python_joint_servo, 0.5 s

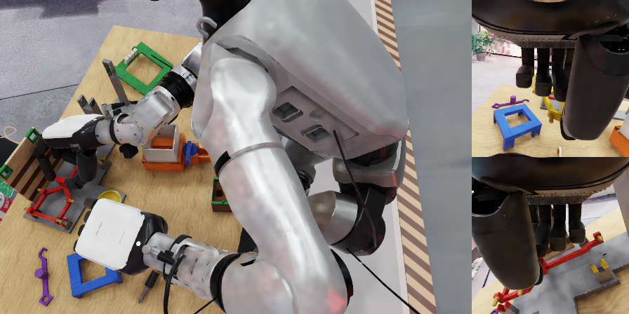R joints -76 -3 47 23 -16 55 -36, 354 117 236, 24 60 -76, 97 -21 14, 21, tips 6 94 209, -10 162 199, -14 79 131, -32 79 122, -51 87 115. L joints 19 61 2 -25 29 -3 43, 175 195 291, 10 -60 -80, -94 21 -28, 59, tips -53 -79 191, -71 -190 183, -50 -79 119, -66 -78 108, -83 -83 96. Camera -54 359 879, 8 -48 -87, -99 -17 0
right.servo_j([-1.324, -0.050, 0.829, 0.399, -0.274, 0.952, -0.635])
right.gripper.move(0.021)
right.move_thumb(0.006, 0.094, 0.209)
right.move_index(-0.010, 0.162, 0.199)
right.move_middle(-0.014, 0.079, 0.131)
right.move_ring(-0.032, 0.079, 0.122)
right.move_little(-0.051, 0.087, 0.115)
left.servo_j([0.336, 1.059, 0.039, -0.432, 0.514, -0.047, 0.745])
left.gripper.move(0.059)
left.move_thumb(-0.053, -0.079, 0.191)
left.move_index(-0.071, -0.190, 0.183)
left.move_middle(-0.050, -0.079, 0.119)
left.move_ring(-0.066, -0.078, 0.108)
left.move_little(-0.083, -0.083, 0.096)

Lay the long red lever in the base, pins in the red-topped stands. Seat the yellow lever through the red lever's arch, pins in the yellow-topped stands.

right.servo_j([-1.319, -0.029, 0.809, 0.517, -0.261, 0.852, -0.671])
right.gripper.move(0.000)
right.move_thumb(0.006, 0.093, 0.209)
right.move_index(-0.010, 0.161, 0.199)
left.gripper.move(0.037)
left.move_thumb(-0.052, -0.079, 0.190)
